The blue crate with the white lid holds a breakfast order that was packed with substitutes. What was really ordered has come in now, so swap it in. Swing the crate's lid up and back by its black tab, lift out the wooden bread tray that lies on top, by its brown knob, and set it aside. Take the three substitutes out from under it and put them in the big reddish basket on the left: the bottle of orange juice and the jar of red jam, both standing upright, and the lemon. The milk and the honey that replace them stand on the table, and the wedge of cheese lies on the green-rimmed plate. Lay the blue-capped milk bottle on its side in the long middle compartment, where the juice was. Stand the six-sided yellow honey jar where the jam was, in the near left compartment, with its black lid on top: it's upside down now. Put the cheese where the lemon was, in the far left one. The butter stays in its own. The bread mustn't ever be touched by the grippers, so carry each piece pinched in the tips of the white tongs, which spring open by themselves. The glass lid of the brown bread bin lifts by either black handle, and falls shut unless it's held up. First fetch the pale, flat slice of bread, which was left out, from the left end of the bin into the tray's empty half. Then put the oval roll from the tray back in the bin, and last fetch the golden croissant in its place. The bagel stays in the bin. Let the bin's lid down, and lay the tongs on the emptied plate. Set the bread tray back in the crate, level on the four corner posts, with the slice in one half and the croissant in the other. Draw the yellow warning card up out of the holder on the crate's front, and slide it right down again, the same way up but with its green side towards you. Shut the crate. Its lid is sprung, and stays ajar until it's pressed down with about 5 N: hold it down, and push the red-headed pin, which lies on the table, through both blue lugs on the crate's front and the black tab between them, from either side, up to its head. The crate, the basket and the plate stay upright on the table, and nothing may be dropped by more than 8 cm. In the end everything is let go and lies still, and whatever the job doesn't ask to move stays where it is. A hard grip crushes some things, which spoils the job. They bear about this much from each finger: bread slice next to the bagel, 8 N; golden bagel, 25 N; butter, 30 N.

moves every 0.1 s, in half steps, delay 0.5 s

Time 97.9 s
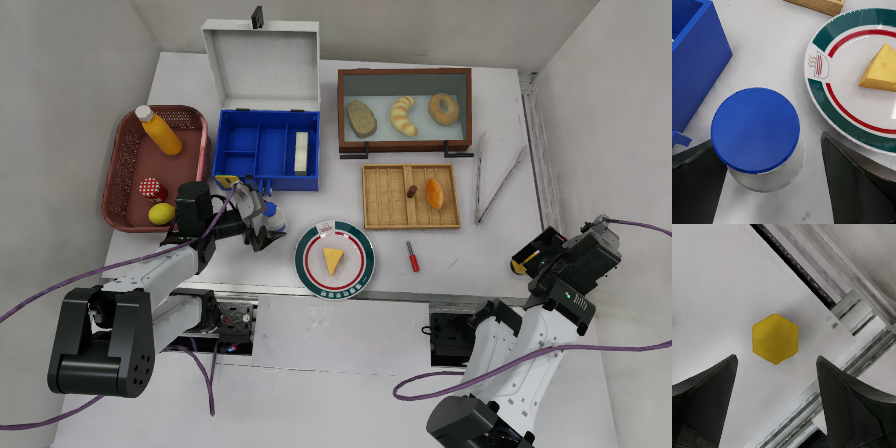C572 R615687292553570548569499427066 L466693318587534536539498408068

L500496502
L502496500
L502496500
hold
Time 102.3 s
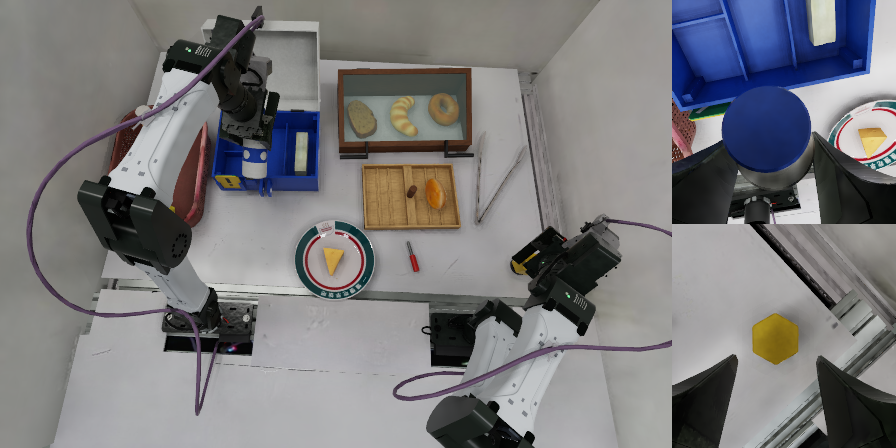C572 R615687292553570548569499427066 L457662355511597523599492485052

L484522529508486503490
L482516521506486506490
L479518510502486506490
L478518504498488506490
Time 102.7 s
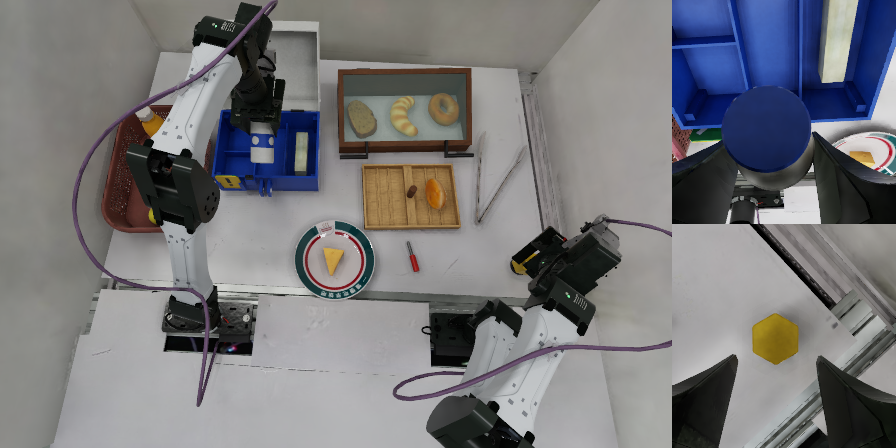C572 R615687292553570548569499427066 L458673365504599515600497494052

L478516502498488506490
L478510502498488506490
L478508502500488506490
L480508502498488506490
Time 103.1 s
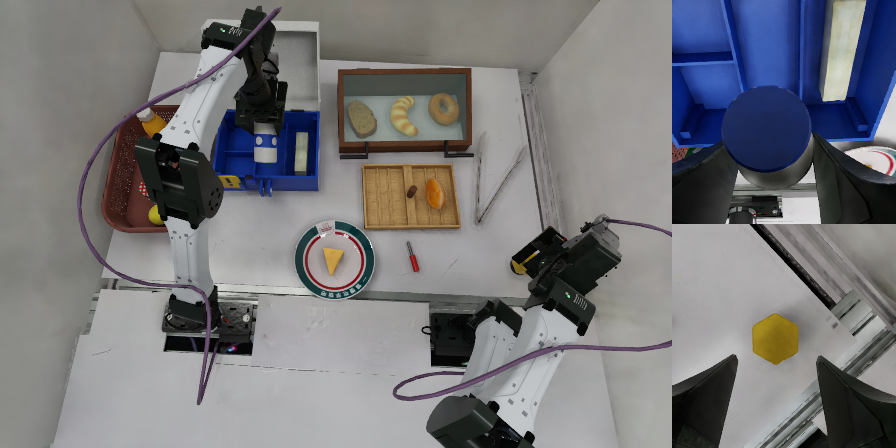C572 R615687292553570548569499427066 L458676368504598517600497494052

L480508502498488506490
L480506502500488506490
L482504499500490506490
L486504499500492504490
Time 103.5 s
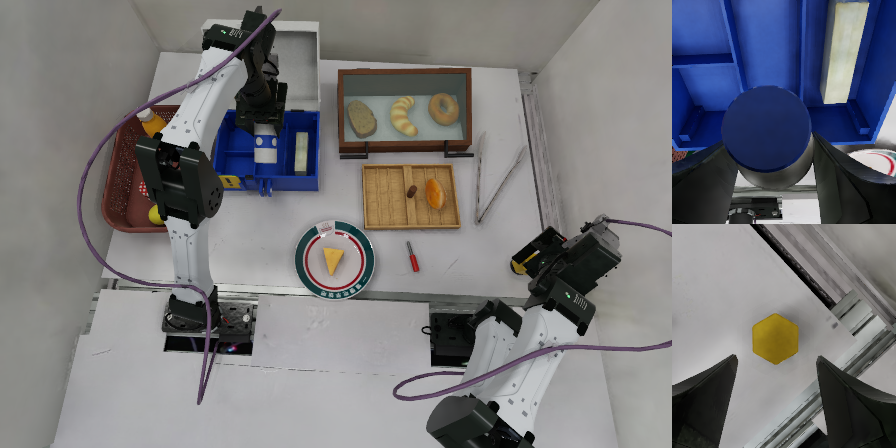C572 R615687292553570548569499427066 L458676368504598517600497494052

L494498498
L498492502
L502492500
L502492500
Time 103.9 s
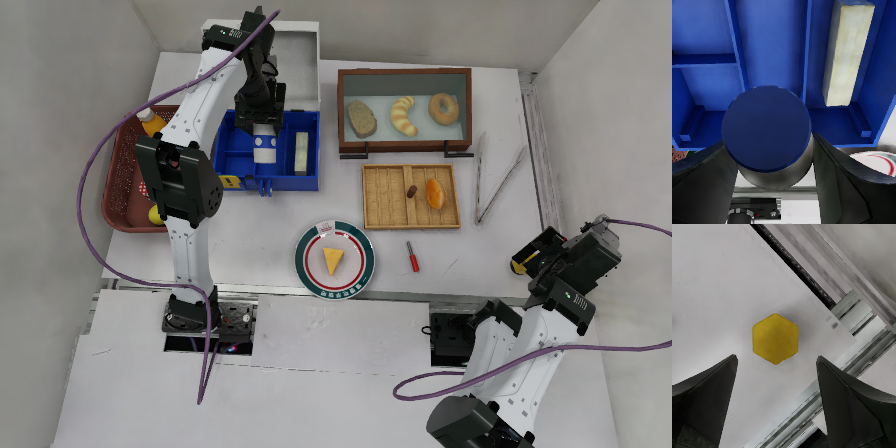C572 R615687292553570548569499427066 L456678368501599516600499498052

L502492500
L502494500
L502494500
L502494500
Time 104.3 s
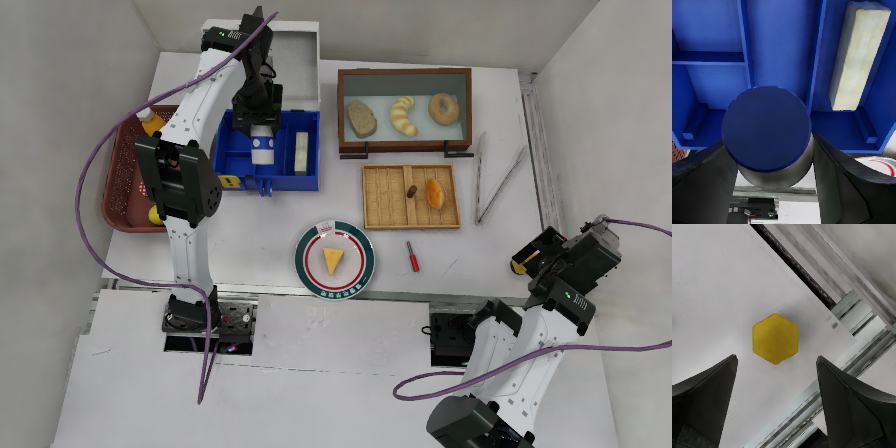C572 R615687292553570548569499427066 L455678368500599516600500500052

L502494500
L500494500
R511510515504500496500 L502514500494502500490
R522520530509500491500 L502536500486502499490
R522536530508500493500 L502558506482502499490
R516548525 L503578512480500500490
R512540519 L501586516482500499490
R511532517506500496500 L501582516486500497490
R509526513 L503568518494500496490
R507524512502500498500 L505562516
R505522508 L505564508
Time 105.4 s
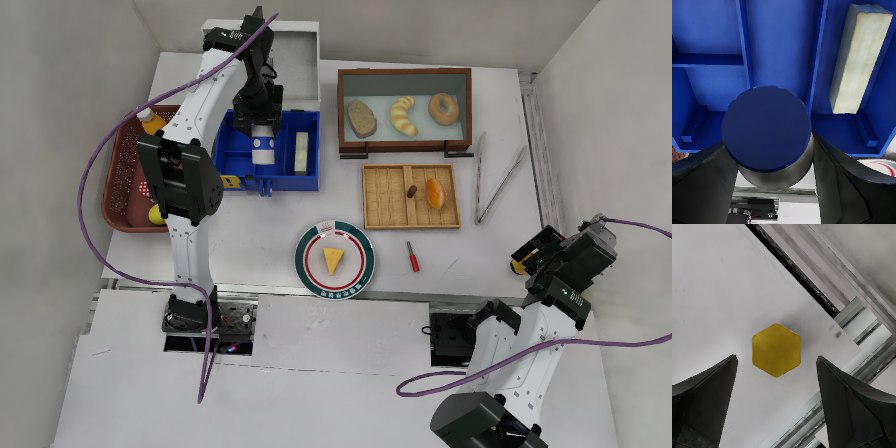C572 R617692294553569549569499427066 L455682369499599513600501500052

R505520508 L504570498494502496490
R500520504500500500500 L504568496492502497490
R498520500 L504564496492502497490
R498516500 L504556498494502498490
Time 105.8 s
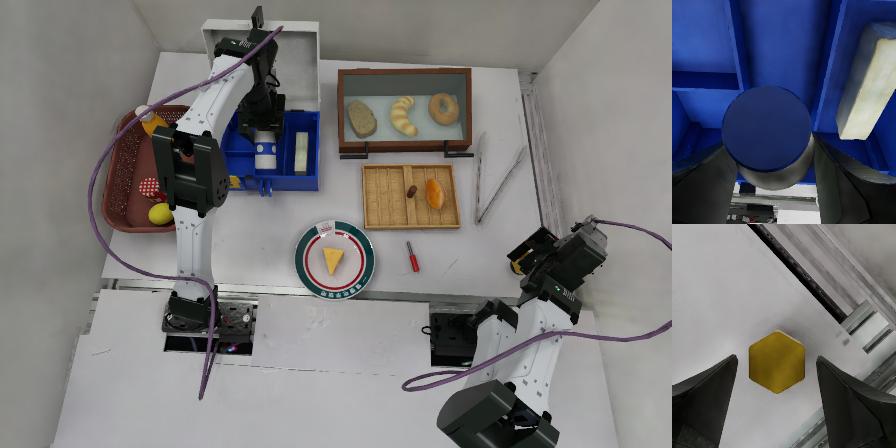C572 R618697295553569550569499428066 L455691372499599510600501501052

R498512500 L502556494492502499490
R498508502 L501554488488502499490
R500506502 L501550484488502499490
R498508500 L501548484486502499490
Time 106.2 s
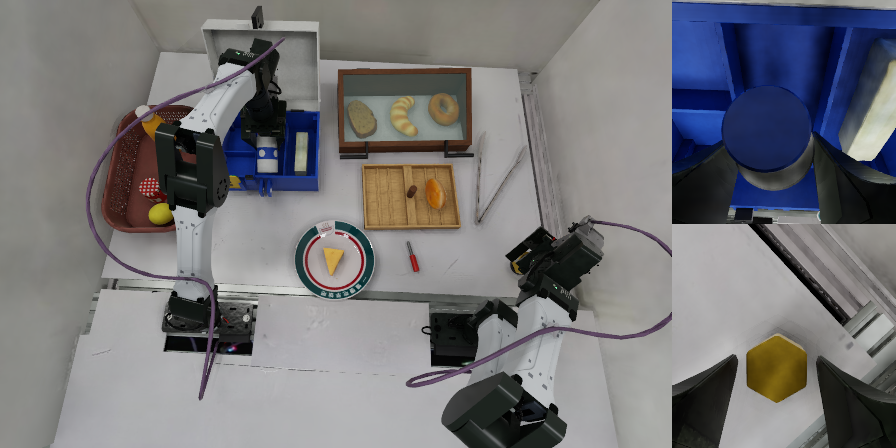C572 R618699295553569549569499428066 L455698371499599510600501501052

R498508500 L501548484486502499490
R498508500 L501546482486502499490
L501546482486502499490
L501546482486502499490
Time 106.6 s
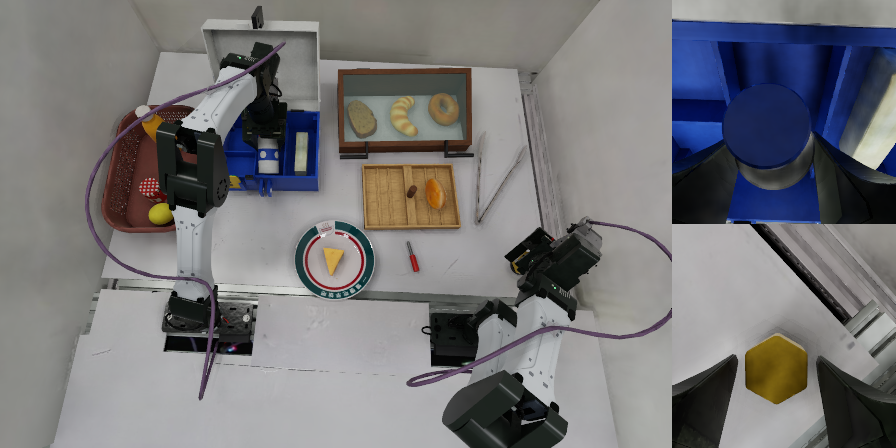C572 R618699295553569549569499428066 L455699372499599511600500501052

L501544482486502499490
L500542480486502501490
L500536478486502501490
L499518482490502503490
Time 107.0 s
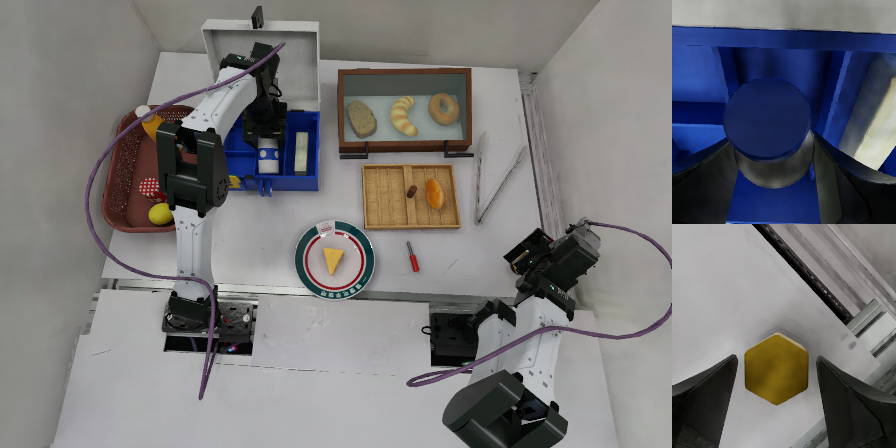C572 R618700296553569550569499428066 L455699372500599511600500501052

L500498494
L500492496
L500492498
L500492500
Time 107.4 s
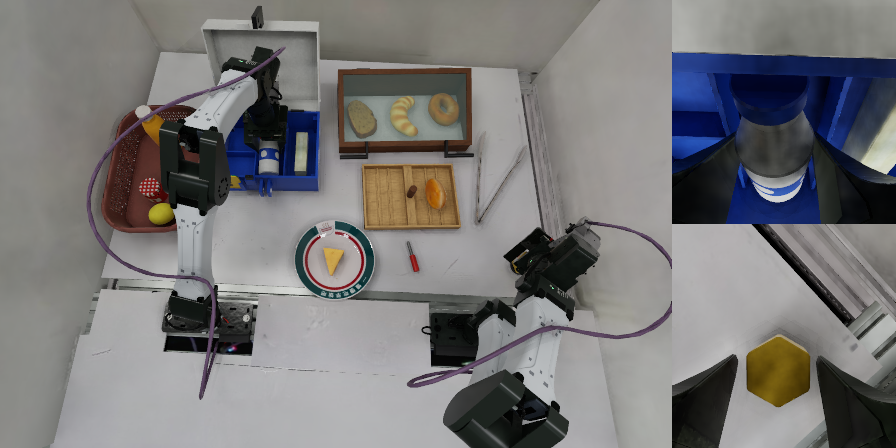C572 R618700296553569550569499428066 L455705371500600506600499501052

L498492500
L498492500
L498492500
L500494500
L500494500
L500494502
L500492502
R500500498498500500460 L500494502502498500514
R500500498498500500460 L500494502502498500508
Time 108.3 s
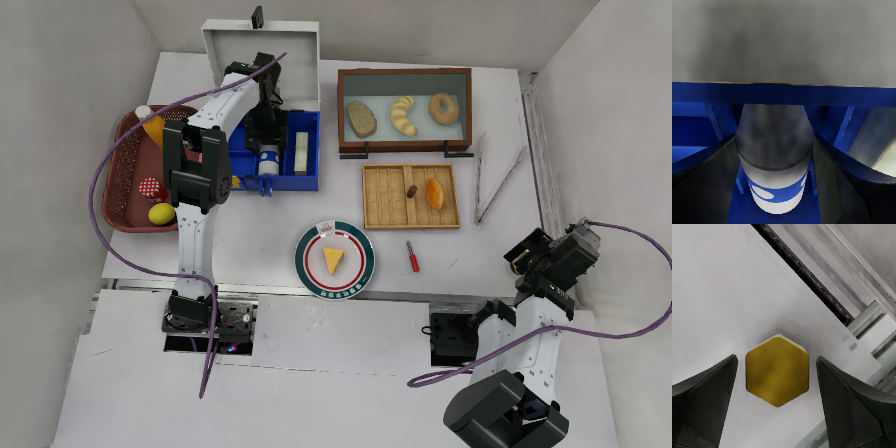C572 R618700296553569550569499428066 L455706370500600505600500501052

R500500500498500500460 L500494506504498500507
R498500500498500502460 L497494508
R498500500498500502460 L499494512
R498500500500500502460 L499494512506498500500
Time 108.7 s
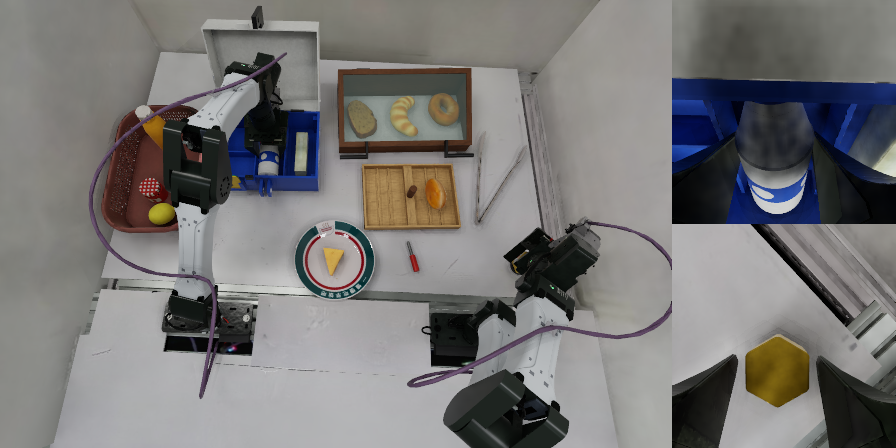C572 R618700296553569549569499428051 L455706369500600504600500500056

L499496510
R485482489493500509490 L496470498500500500500
R472462478485500515490 L493446488496500502500
R462422497489488517490 L496418500506502502500
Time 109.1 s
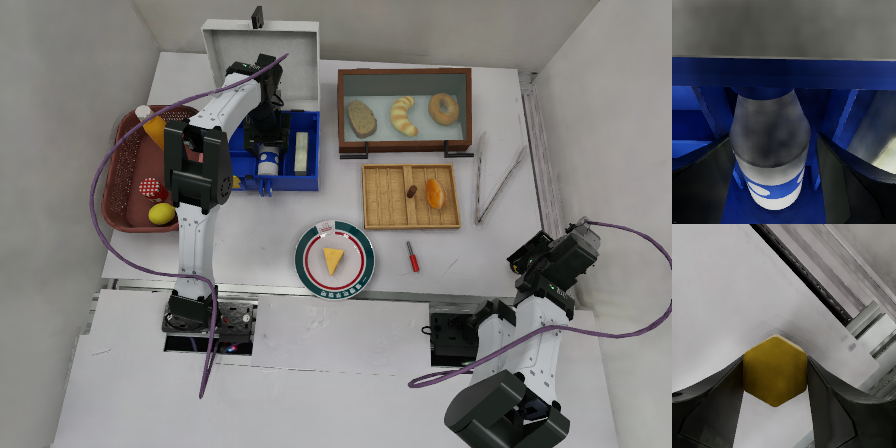C572 R618700296553569549569498427048 L455706368500600503600500500059

R460386523499478512490 L499398516516506499500
R450376554509464509490 L505382514532512494500
R435382571515452511490 L511360511547518490500
R419404574513448517490 L517344483544512479500
R413416573512448521490 L525342464538506469500
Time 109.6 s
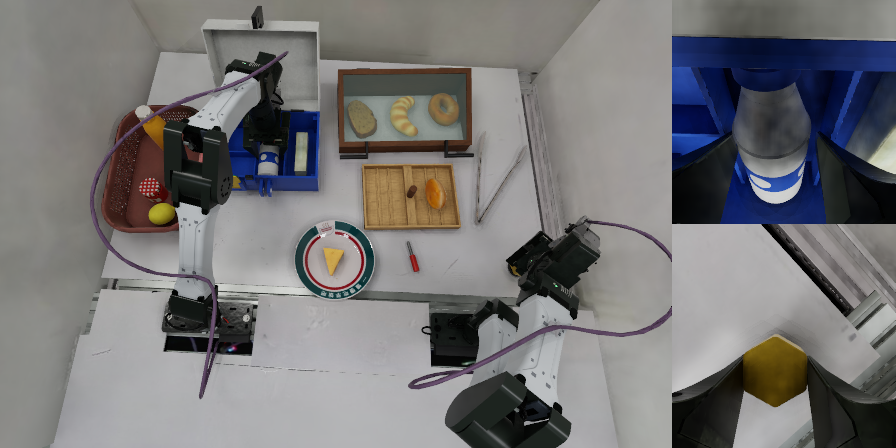C572 R615696294548576545570498429048 L455701369499600503600501500059

R405416574516452527490 L533376461515492459500
R398410578522458530490 L541418455492482452500
R390408579529468540490 L537454459476474450500
R382408577534476546490 L533464463470468450500
